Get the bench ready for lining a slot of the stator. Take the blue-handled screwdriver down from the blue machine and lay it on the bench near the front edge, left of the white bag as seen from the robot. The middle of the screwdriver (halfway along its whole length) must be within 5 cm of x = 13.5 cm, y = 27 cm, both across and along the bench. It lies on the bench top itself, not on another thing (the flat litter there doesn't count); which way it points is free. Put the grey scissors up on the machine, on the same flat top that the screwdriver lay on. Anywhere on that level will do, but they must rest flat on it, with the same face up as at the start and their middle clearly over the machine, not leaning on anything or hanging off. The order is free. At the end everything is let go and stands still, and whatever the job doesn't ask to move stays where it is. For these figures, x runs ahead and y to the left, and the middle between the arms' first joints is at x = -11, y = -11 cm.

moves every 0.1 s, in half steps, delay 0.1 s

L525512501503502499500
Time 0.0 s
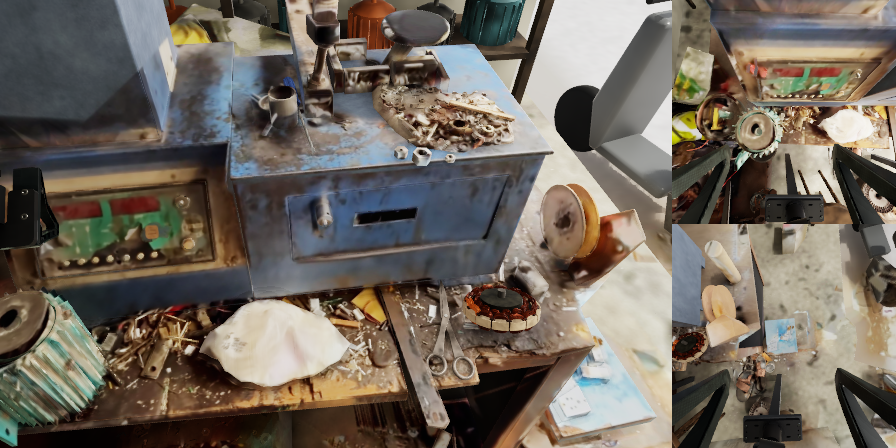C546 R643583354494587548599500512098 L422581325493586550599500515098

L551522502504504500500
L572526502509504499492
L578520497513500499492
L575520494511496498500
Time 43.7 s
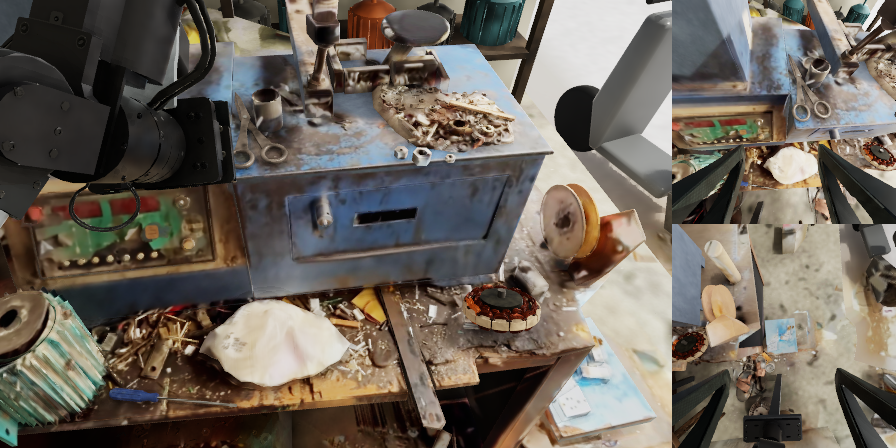C546 R643583354494588548599500512098 L465568343500564577600494504072

L541508588499546513500
L544522581497538507500
L542526580497532503500
L542522582498530499500
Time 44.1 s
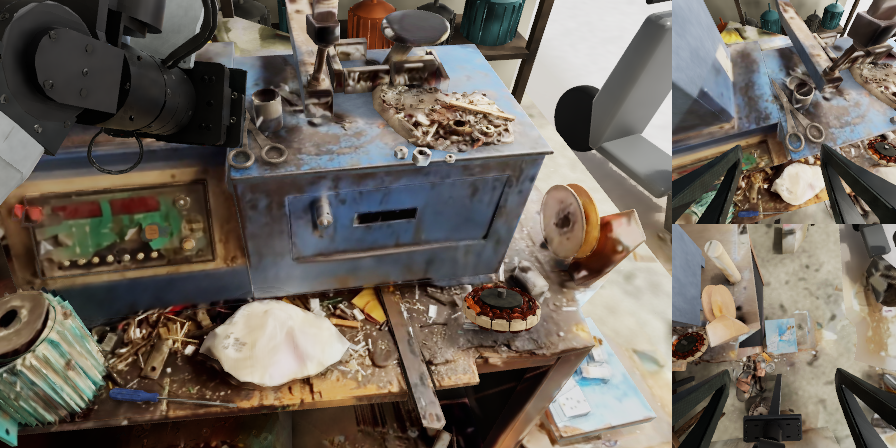C546 R643583354494588548599500512098 L469567357510563577599502485075

L535522577499524497500
L538534574497522497500
L538538568497518497500
L533532555497516497500
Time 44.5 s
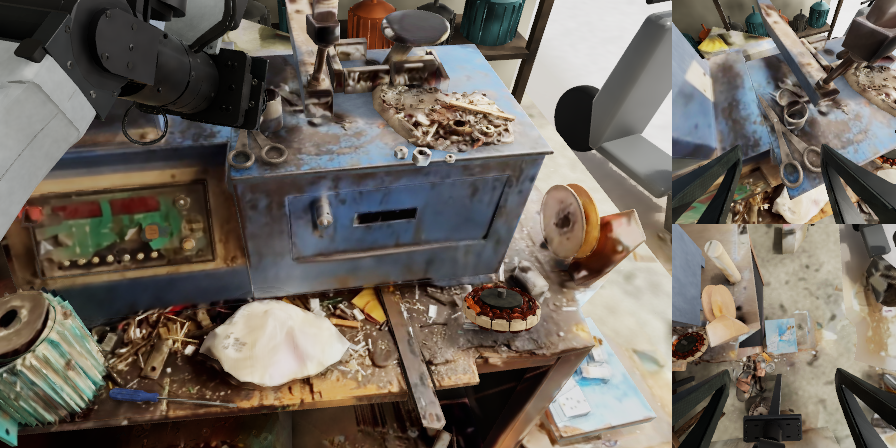C546 R643583354494588548599500512098 L473569367516562577597503477075

L528536545497512497500
L526534540498508495500
L524534537498506495500
L521538529495506496500
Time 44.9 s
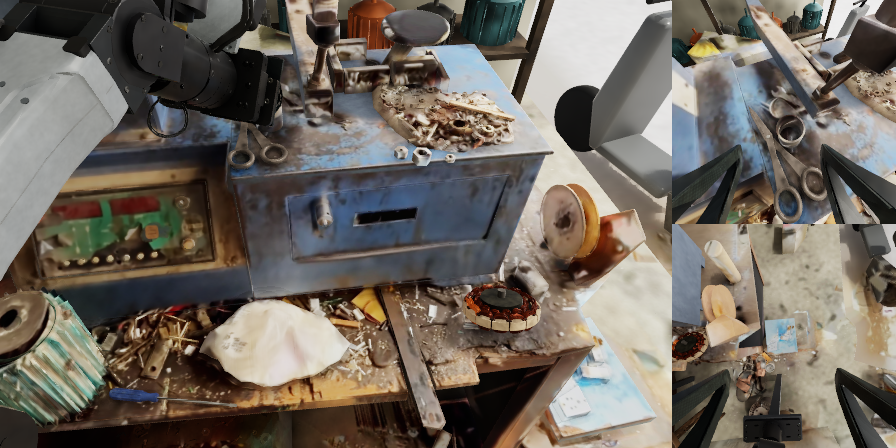C546 R643583354494588548599500512098 L476572373519561577596503473075

L522540526494506498500
L522538521494506498500
L522542521493504497500
L521548523493504497500
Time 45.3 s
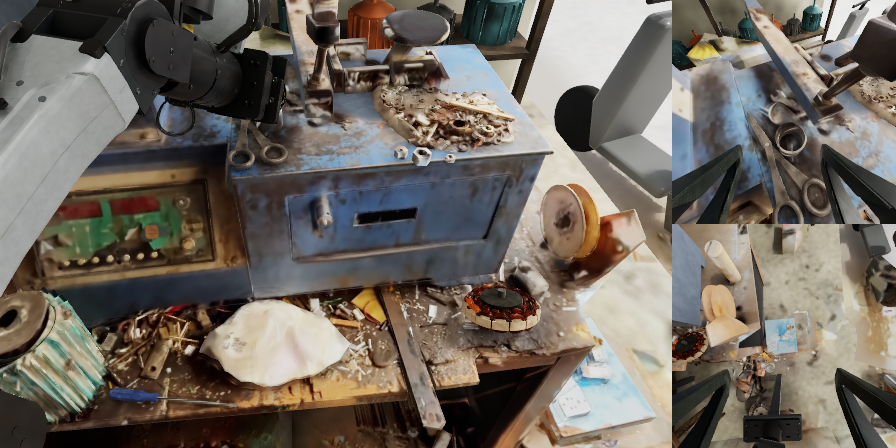C546 R643583354494588548599500512098 L477573375520561577596503473075

L523548524493504497500
L525552520491504496500
L521554517490504498500
L520552514490504498500
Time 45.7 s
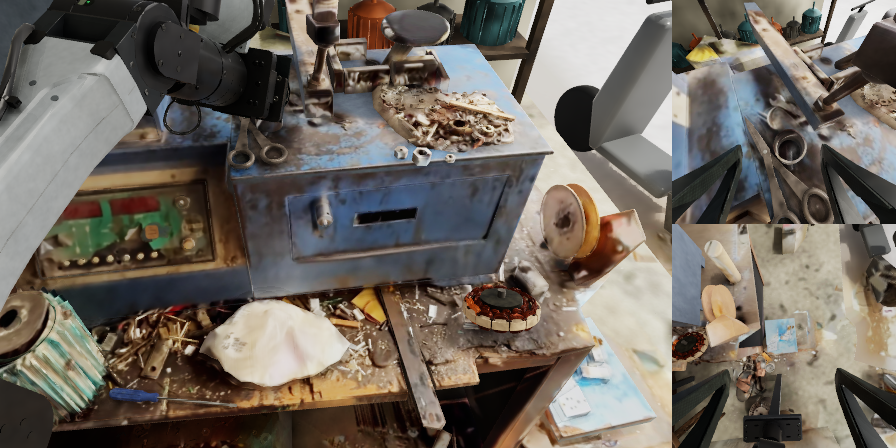C546 R643583354494588548599500512098 L478573377520559578596503473075

L517550511488504498500
L518550509488504498500
L517548511488504498500
L516548508488504498500
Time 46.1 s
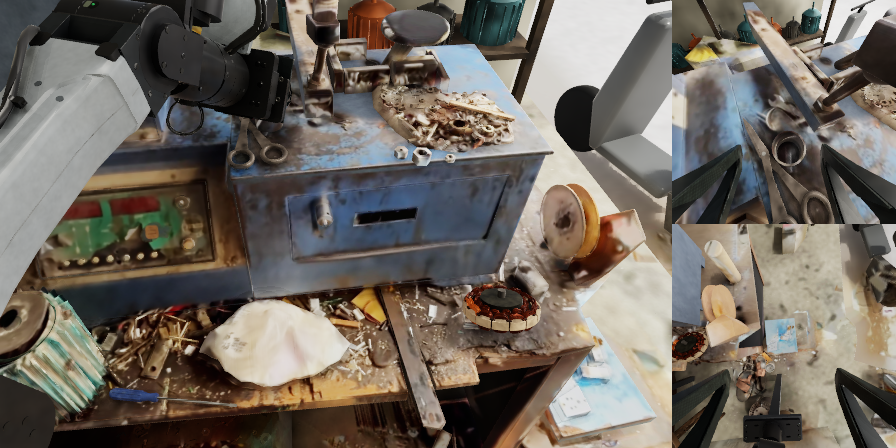C546 R643583354494588548599500512098 L478574378520559578596503473075

L514542508490504498500
L511526504494502498500
L508506501
L503498499
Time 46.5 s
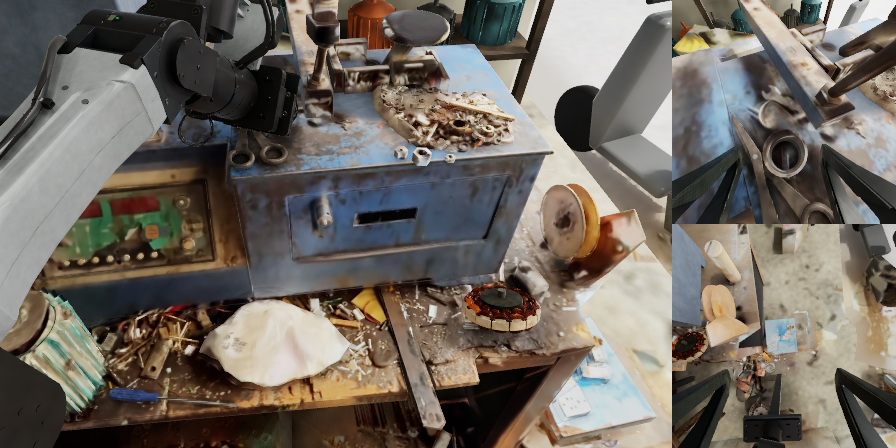C546 R643583354494588548599500512098 L480580379521563575596502472075

hold
hold
hold
L503498497500502500495
L508498495499504497495
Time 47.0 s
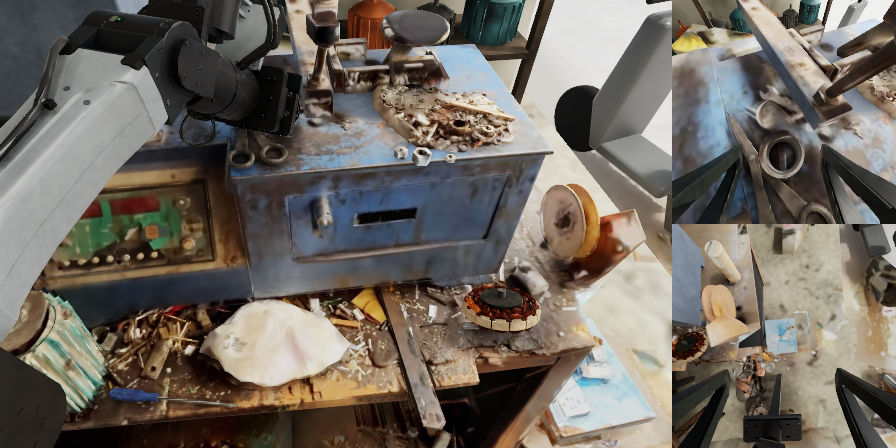C546 R643583354494588548599500512098 L480580379522563575596501472074

L508496497501504498492
L508496497501504498492
L503498497500502500492
L503498497500502500492
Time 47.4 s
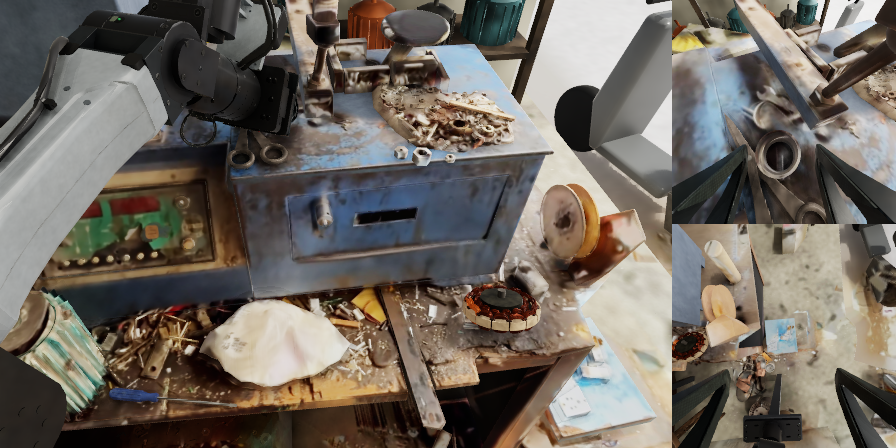C546 R643583354494588548599500512098 L481580379523563574595500470064

L501498498500500500492
L501498498500500500492
L501498498500500500492
L501498498500500500492
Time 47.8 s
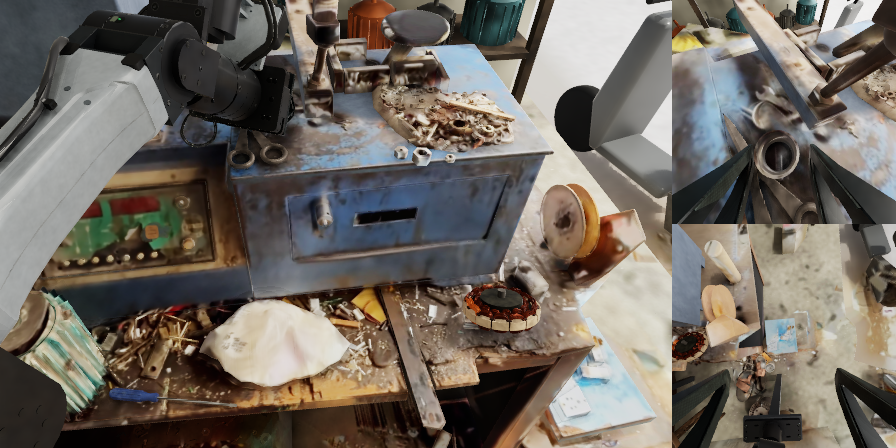C546 R643583354494588548599500512098 L481580378524563574595500470052

L501496498500500500493
hold
hold
hold
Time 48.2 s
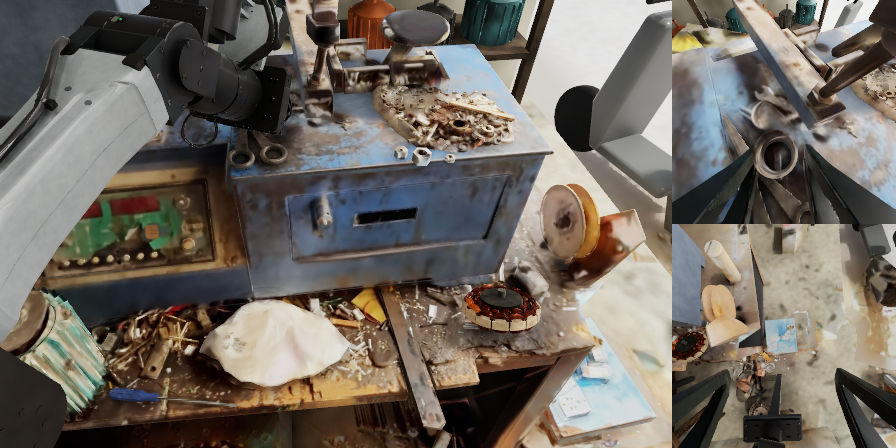C546 R643583354494588548599500512098 L482580378524563574595500470044

L498496499
L500496500
L500494500502500501495
L500494500502500501495
L499494502502500501492
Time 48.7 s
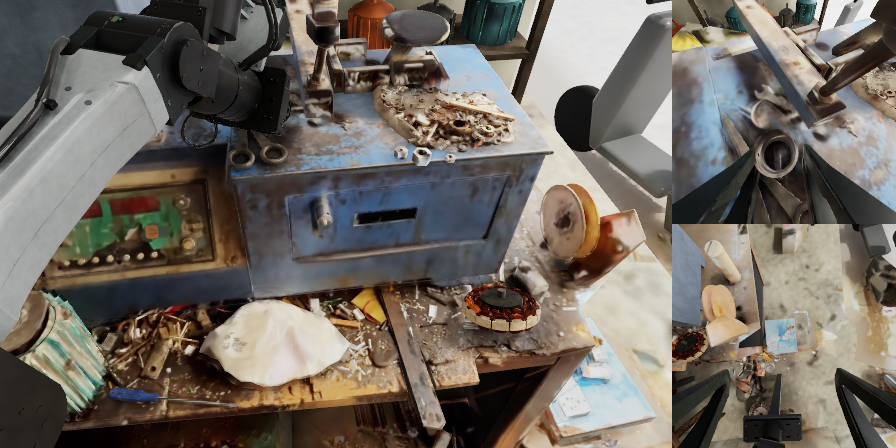C546 R643583354494588548599500512098 L482580378524563574595500470040

L499494502502500501492
L500496500502500501492
L499494502502500501492
L500496500502500501495
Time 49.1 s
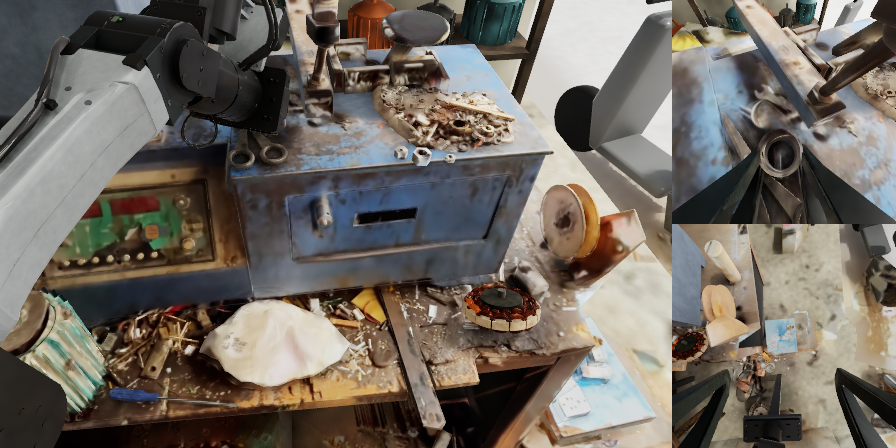C546 R643583354494588548599500512098 L482580378524563574595500470035

L500494500502500501495
L503496503502500501506
L507496505
L508496507
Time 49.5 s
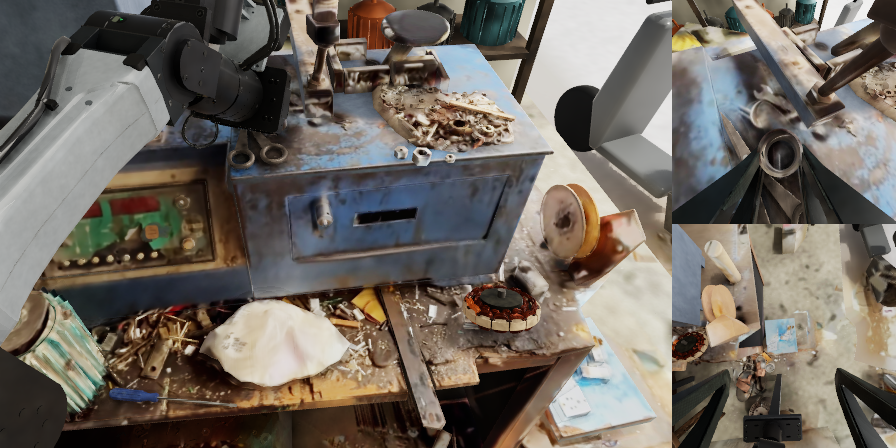C546 R643583354494588548599500512098 L482580378524563574595500469034

L507496511502496501500
L506500513
L505504515
L501504513
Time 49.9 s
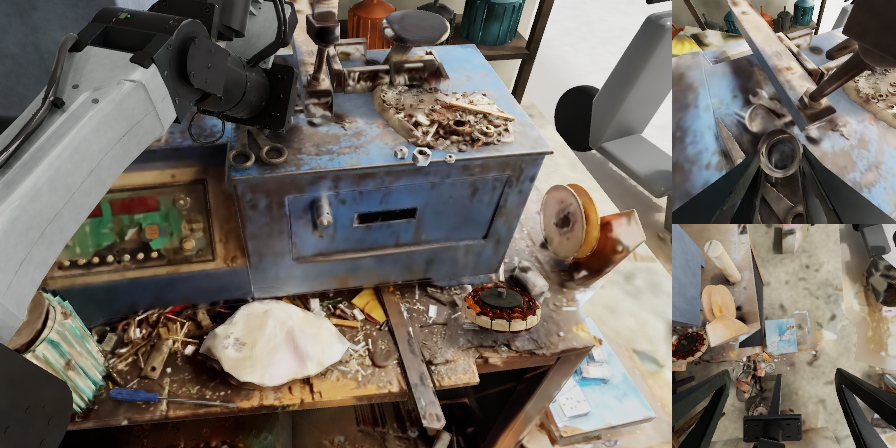C546 R643583354494588548599500512098 L484579379524563574595500469034

L498504510
L497502507
L497502507
L497502507
L497502507
L498502506
